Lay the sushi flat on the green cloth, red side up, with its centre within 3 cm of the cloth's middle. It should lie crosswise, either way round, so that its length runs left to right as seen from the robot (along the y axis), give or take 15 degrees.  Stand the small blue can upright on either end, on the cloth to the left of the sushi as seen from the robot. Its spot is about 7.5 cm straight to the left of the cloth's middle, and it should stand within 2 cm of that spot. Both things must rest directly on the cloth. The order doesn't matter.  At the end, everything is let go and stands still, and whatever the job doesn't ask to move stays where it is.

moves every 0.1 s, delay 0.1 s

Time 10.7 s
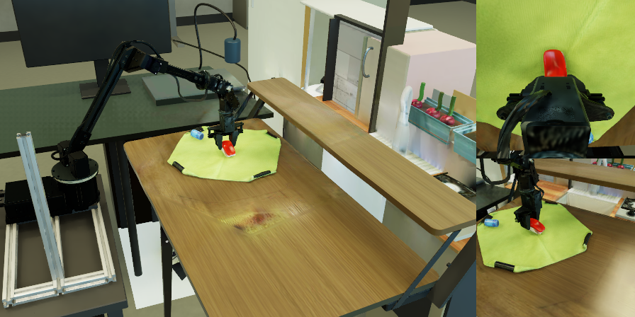C529 R490655545500600500594500534028

hold
hold
R500499500500500500525
R500499500500500500525
R500499500500500500521
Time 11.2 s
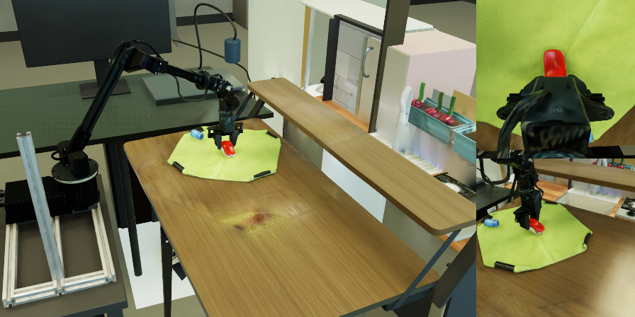C529 R490655545500600500594500534039

R500499500500500500505
hold
hold
R500487500
R500473500
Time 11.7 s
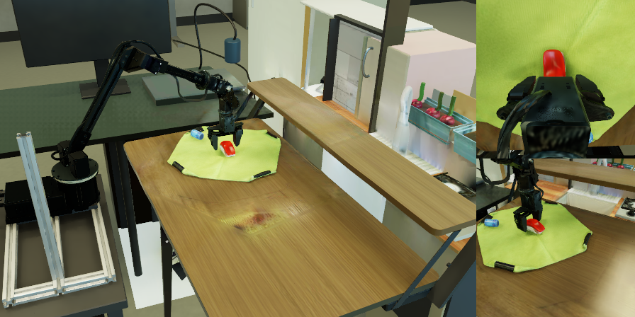C529 R490655545500600500594500534052

R495469505504495503500
R493467510510490504500
R486477516512486506500
R481486519511486507500
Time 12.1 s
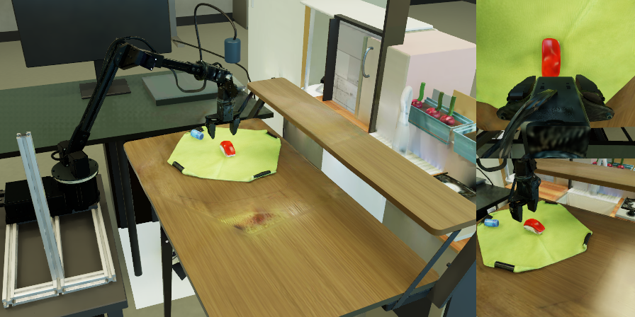C529 R487646547494600506591502542052

R478493521511486508500
R476496522512486508500
R476499522512486507500
R478501519510486507500
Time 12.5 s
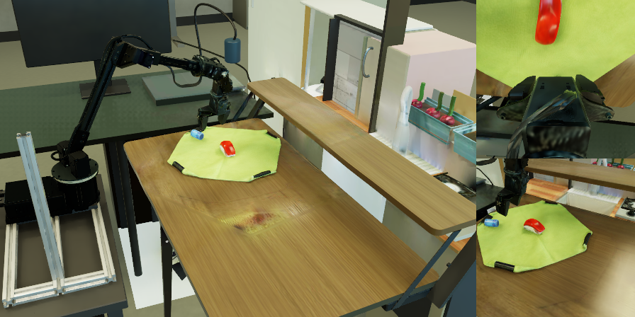C529 R479643555482596521581503559052

R486501512506491505500
R488505509505493504500
R489506509506492504500
R490507509505492504500
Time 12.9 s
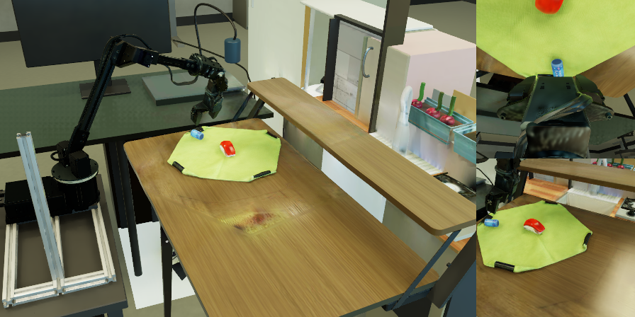C529 R474642561474592528573500569052

R491508507504494504500
R493506505503496503500
R495506503503496502500
R497508502503495502500
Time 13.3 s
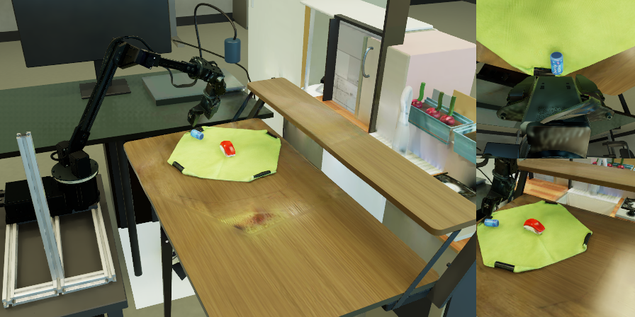C529 R471644563468589531568499574052

R497509501502496503500
R497509501503496503500
R498507501503497502500
R500504500
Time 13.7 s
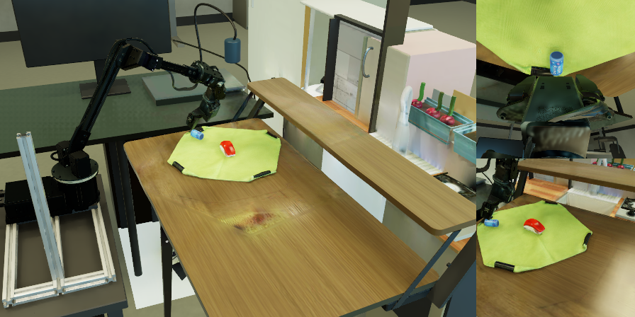C529 R470646564464587532564498577052

R500503499
R500502499
hold
hold
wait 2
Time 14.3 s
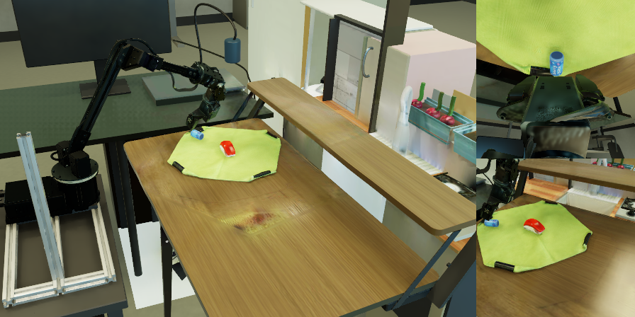C529 R469647564463587532563498578052

hold
hold
hold
R501506499
R501511499
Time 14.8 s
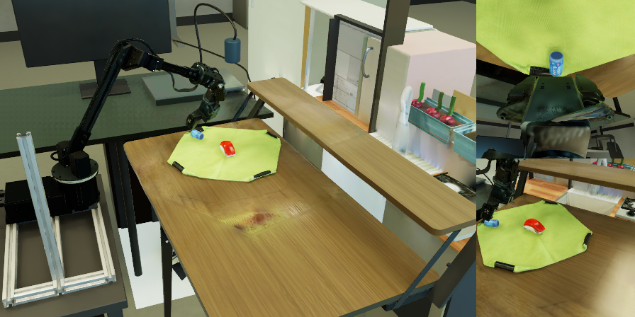C529 R469647564462587532562498578052

R501513498
R502511499
R501507499
R502506500
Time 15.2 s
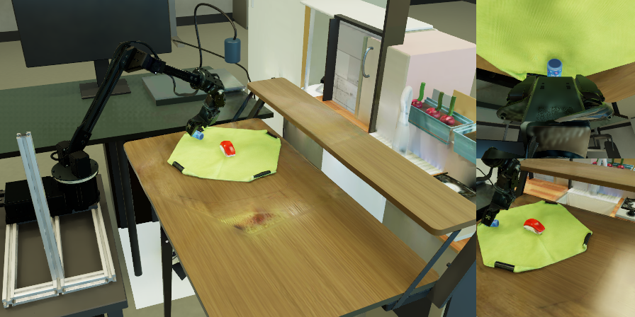C529 R469652564461587531561499579052

R502507500
R502508499
R502508500
R502505499
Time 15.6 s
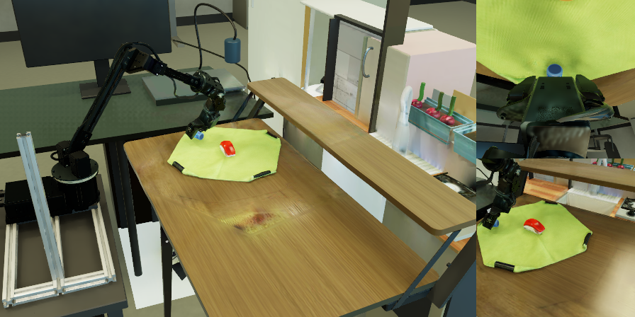C529 R469654564461587531561499579052

R502502499
R503500500
R503500500
R502500500
R503499500
R502500500
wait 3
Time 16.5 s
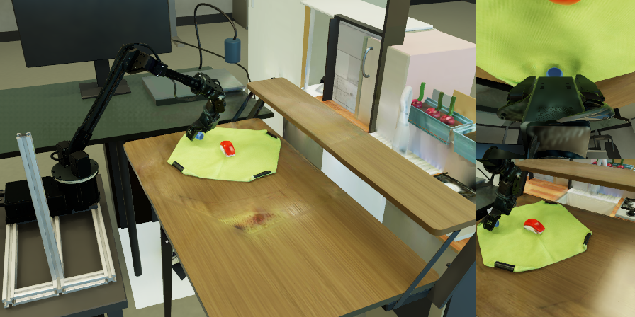C529 R469655564461587531561499579052

hold
R500500500500500500460
R500499500500500500460
R500500500500500500461
R500500500500500500480
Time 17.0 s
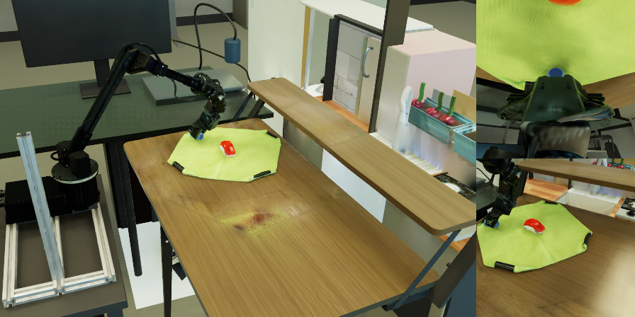C529 R469655564461587531562499579020

R500500500500500500481
R500500500500500500481
R500492500498500498490
R501483499496500496490
R501483499492499491490
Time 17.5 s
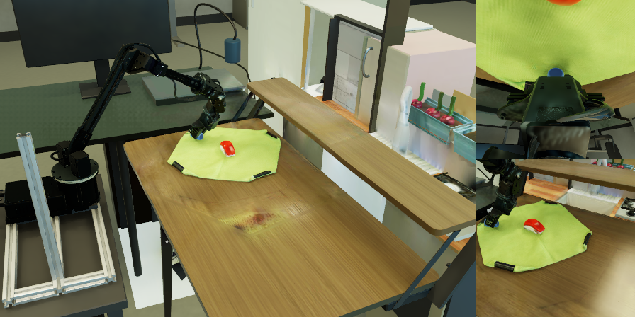C529 R469655563463588530563500578020

R501486501489499486490
R500487503489498484490
R498487505489497485490
R500487506489498484490
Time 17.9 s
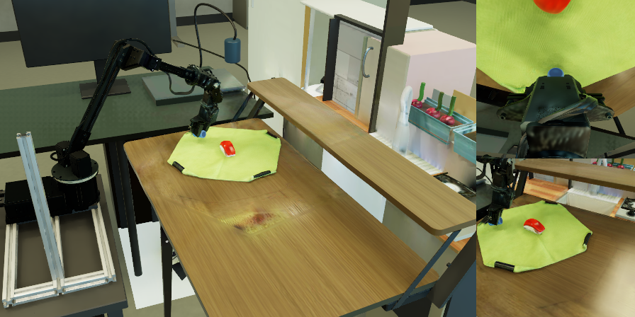C529 R471652561477596515563503577020

R501488504488498484490
R502489504488498484490
R502490505488498485490
R503492504488498485490
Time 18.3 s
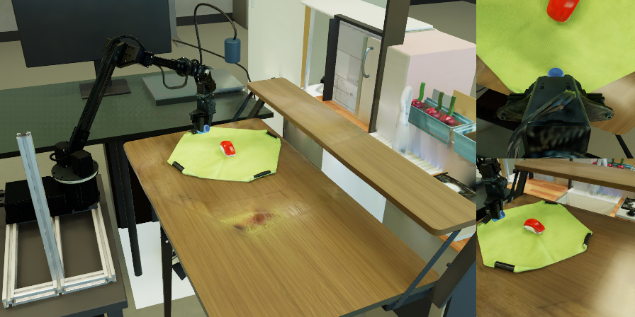C529 R474649562500600499564501577020

R504495503488498485490
R504496503487498485490
R504497503487499485490
R503501503487499485490
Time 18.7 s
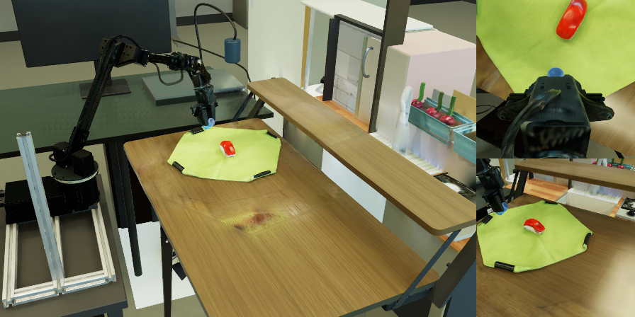C529 R478645562522596484563498577020

R504501502487499485490
R504502502486499486490
R504502503487499485490
R503503503487499485490
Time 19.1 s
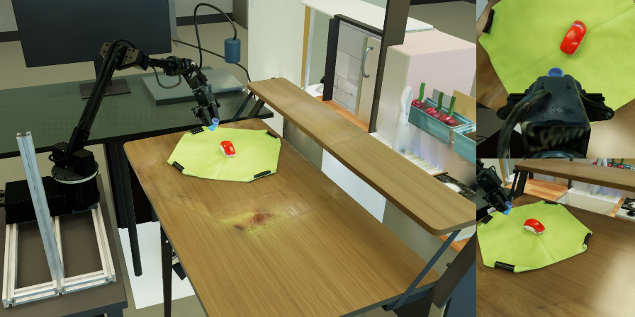C529 R482646561541585467563499577020

R503504503487499485490
R502505503487499485490
R501505502487499485490
R500506503487500485490
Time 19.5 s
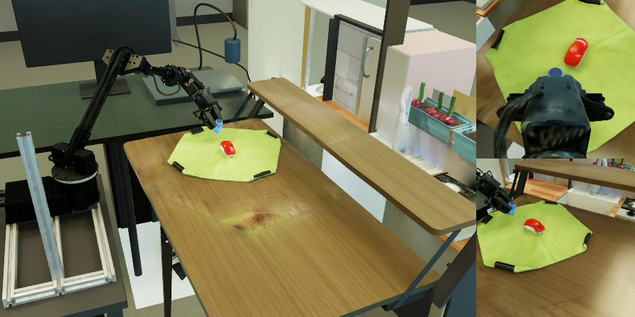C529 R485648561559565452563500578020

R499507503487500484490
R497505504492499490490
R495506503497499496490
R497503503
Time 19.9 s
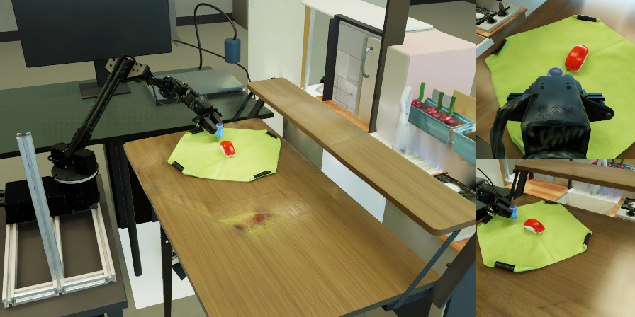C529 R485651561566551445563501577020

R498504503
R498506502499499498490
R499503503
R498500503
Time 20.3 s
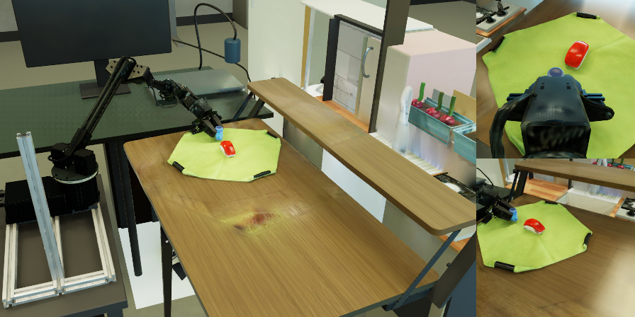C529 R485653561566550445564501577020

R498498503
R498497503
R498497503
R498497503
R498498503
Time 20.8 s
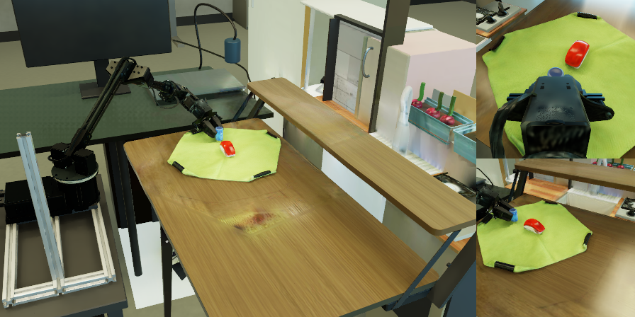C529 R485653561567550445563501577020

R499499502
hold
hold
hold
R500500500499500500533
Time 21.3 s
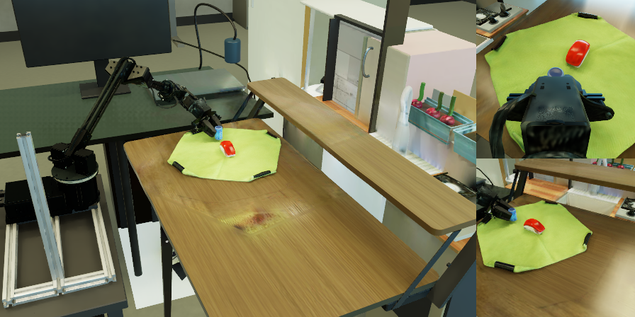C529 R484653562567550445563500578020

R500500500499500500533
R499500500500501500527
R499501499500501500508
R494490504
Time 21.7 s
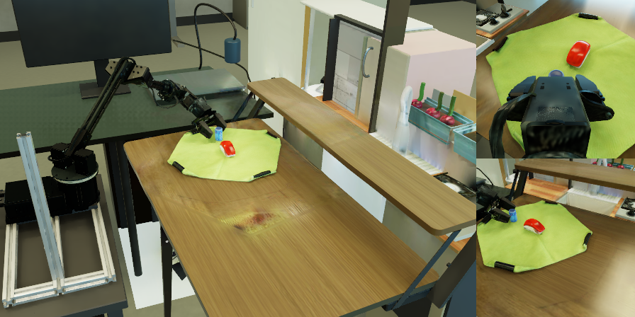C529 R485652562568549445563500578051

R490479508
R487472512
R485471513
R488474511
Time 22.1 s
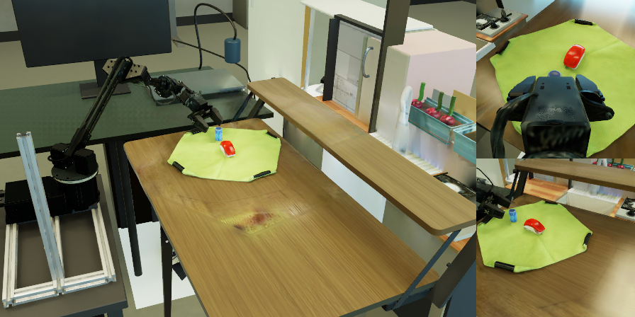C529 R481647564568547444564501577052

R491480508
R495489504
R497496502
R498498501
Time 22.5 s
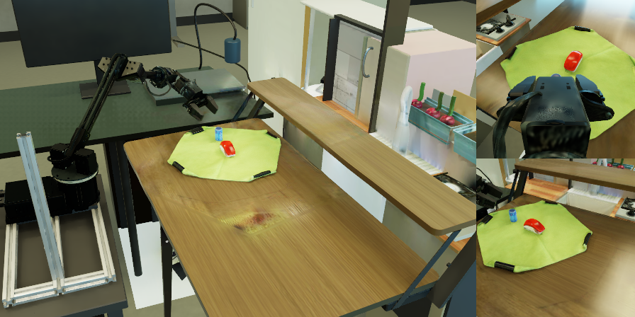C529 R479641567569547444563499578052

R499498500
hold
hold
hold
hold
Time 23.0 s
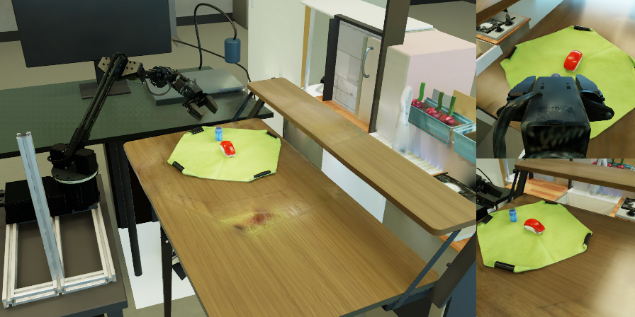C529 R478640567568548445563500577052

hold
hold
hold
hold
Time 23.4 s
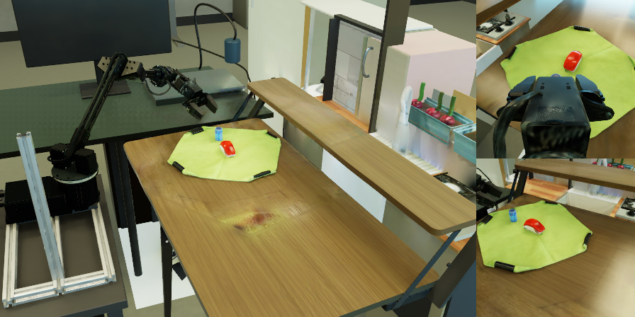C529 R478640567568548445563500577052

hold
hold
hold
hold
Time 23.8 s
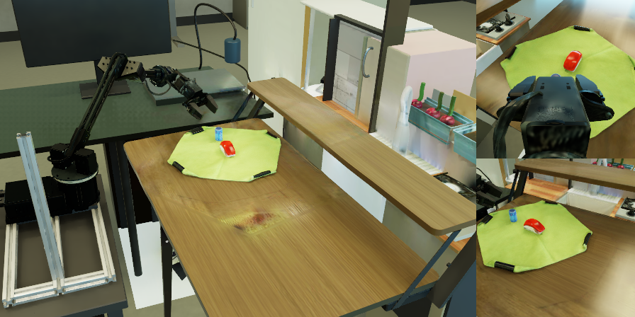C529 R478640567568548445563500577052

hold
hold
hold
hold
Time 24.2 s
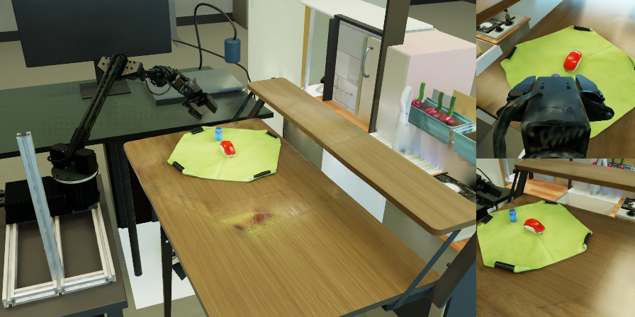C529 R478640567568548445563500577052

done
